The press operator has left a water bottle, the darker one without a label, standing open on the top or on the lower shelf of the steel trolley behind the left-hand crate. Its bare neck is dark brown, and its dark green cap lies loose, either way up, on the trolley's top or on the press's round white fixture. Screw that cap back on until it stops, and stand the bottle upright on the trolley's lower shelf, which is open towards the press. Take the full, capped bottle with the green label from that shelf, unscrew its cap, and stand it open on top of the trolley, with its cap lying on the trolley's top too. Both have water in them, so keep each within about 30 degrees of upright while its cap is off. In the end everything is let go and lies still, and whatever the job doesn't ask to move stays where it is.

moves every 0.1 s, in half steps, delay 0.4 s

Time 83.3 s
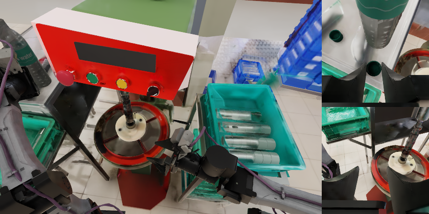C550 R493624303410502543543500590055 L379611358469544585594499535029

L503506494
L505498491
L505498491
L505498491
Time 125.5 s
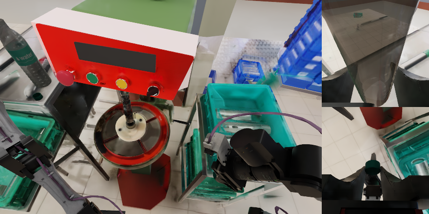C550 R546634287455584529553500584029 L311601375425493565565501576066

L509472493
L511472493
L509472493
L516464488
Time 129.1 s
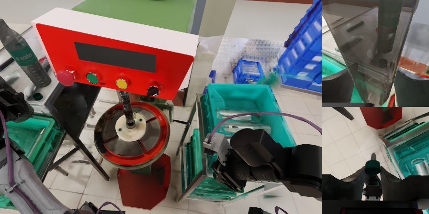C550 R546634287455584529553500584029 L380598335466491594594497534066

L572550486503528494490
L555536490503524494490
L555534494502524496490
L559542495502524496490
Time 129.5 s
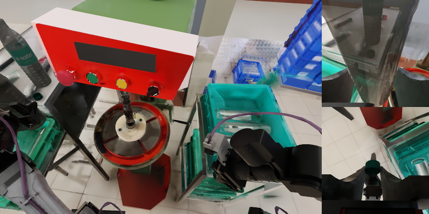C550 R546634287455584529553500584029 L390603331476489596597496524066

L567554494500526496490
L555538498500522496490
L556536502500524496490
L562544505500528498490
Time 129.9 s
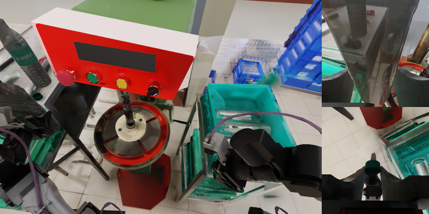C550 R546634287455584529553500584029 L399611329486487598599495513066

L572556504498530498490
L558542505498526498490
L560536505500526500490
L566536508500528500490
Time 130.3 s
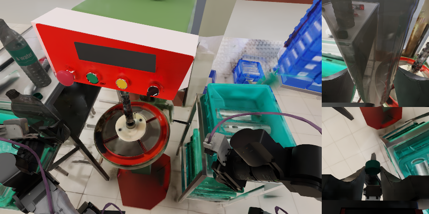C550 R546634287455584529553500584029 L407619327495487599600495504066

L576548509498532500490
L560534507500526500490
L560530507500526502490
L568532508500528504490
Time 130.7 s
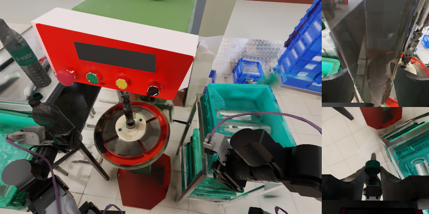C550 R546634287455584529553500584029 L417628327508487599600496491066

L579538509501532506490
L557526509501524506490
L555520508503522508490
L563522509503524510490
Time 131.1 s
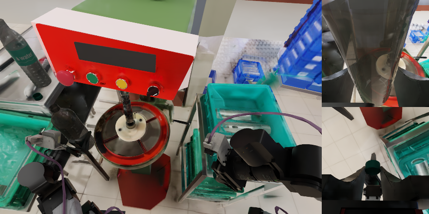C550 R546634287455584529553500584029 L428635328523487597597497477066

L576528509503528510490
L547518509503516508490
L547514509505514509490
L557516511505516509490
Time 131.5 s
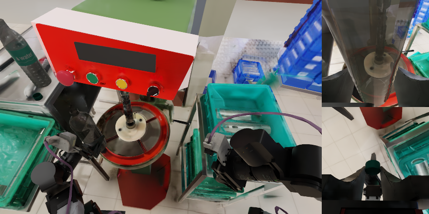C550 R546634287455584529554500584029 L440640328539488591592500461066

L573524510503524508490
L549520512503514508490
L547520509501512508490
L558520507503514508490
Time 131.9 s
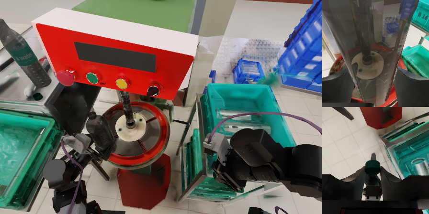C550 R546634287455584529554500584029 L451644328553489584585504447066

L574524504503520508490
L553522508503514508490
L552522506501512508490
L560524503503514508490
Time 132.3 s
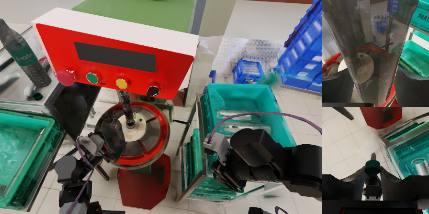C550 R546634287455584529554500584029 L462648328564491576577508436066

L575528497503518508490
L556522500501512506490
L554526500501510508490
L561524497503510506490
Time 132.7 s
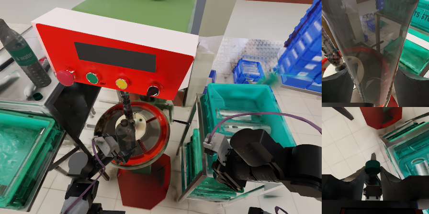C550 R546634287455584529554500584029 L474652327573494568568511427066

L574532490503514508490
L553530496499508506490
L551532494499506508490
L558532489501508506490
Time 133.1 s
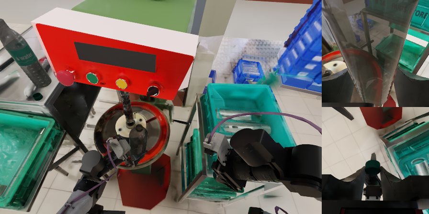C550 R546634287455584529554500584029 L485657325581497559559513420066

L571538482501512508490
L551532490501508508490
L550534488501506508490
L556532482504506504490
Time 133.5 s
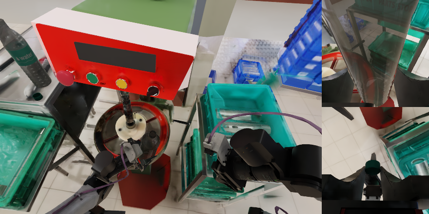C550 R546634287455584529554500584029 L495663322585500552551515415066

L567542474503510506490
L548540481499506508490
L547540479501504508490
L553534474506504505490
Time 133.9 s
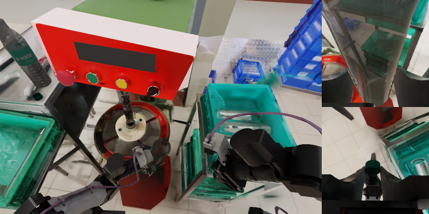C550 R546634287455584529554500584029 L505668318589503545544517412066

L560544467503506506490
L547540477501502506490
L540530484504500504490
L540518488506500501490
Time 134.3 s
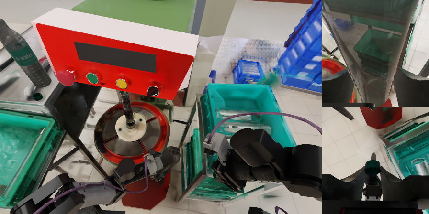C550 R546634287455584529554500584029 L513675313592506540538519409066

L540516488506502501490
L539510492504502500490
L539502496504502498490
L536494498507502495490
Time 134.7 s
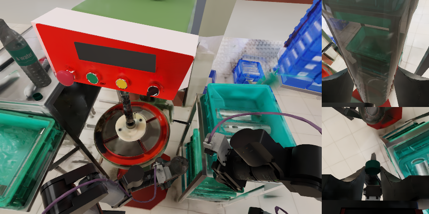C550 R546634287455584529554500584029 L520682307593510536533521408066

L534494498507502495490
L533496496504502496490
L535496496504502496490
L535494496505502494490
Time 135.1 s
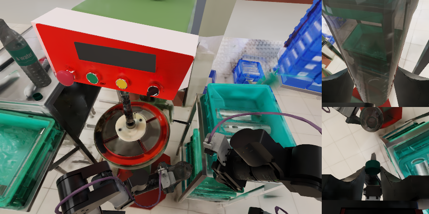C550 R546634287455584529554500584029 L523687304593512534531522408066

L530494499505502494490
L526492501504502496490
L524488503505502494490
L524486503505502494490
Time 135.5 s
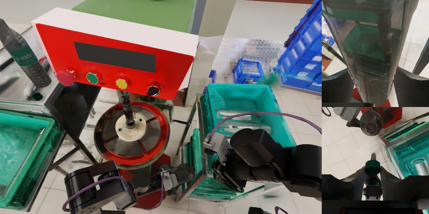C550 R546634287455584529554500584029 L525688303593513534530523407066

L522488503503502494490
L522488503503502494490
L522488503503502494490
L522488503503502494490
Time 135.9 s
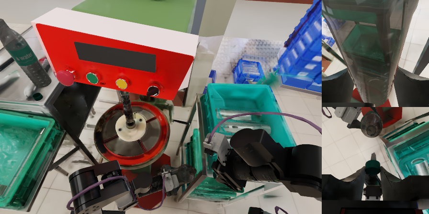C550 R546634287455584529554500584029 L526689303593513533530523407066

L522488503503502494490
L516490500
L510494499
L506498499
L504498498
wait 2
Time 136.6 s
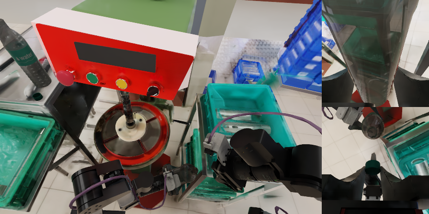C550 R546634287455584529554500584029 L528688303594510533530524407066

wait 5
R498500502502490496490
R496502502507478493490
R487504507518450484490
R481504508525424475490
R477502509534402470490
R473498509538390468490
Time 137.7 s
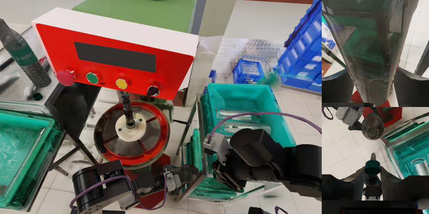C550 R546634287455585529552499585029 L528687303594510533530524407066

R473494509540382468490
R471494511540380466490
R468496512540378466490
R466496512540378466490
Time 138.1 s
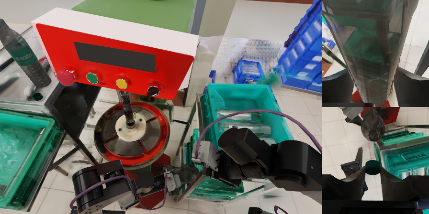C550 R544636289459588523521484597029 L528687303594510533530524407066

R468494514542378469490
R470492517542380469490
R474492515537394472490
R476492513533408474490
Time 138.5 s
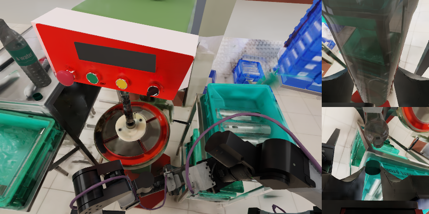C550 R541638291465592516462470587029 L528687303594510533530524407066

R481490512526430481490
R483490508522448486490
R489490505515468494490
R492490501508480497490
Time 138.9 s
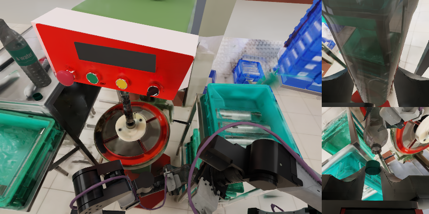C550 R538639293472595513418469548029 L528687303594510533530524407066

R494492501506488499490
R496492500504492498490
R496492500504494498490
R496492500504496498490
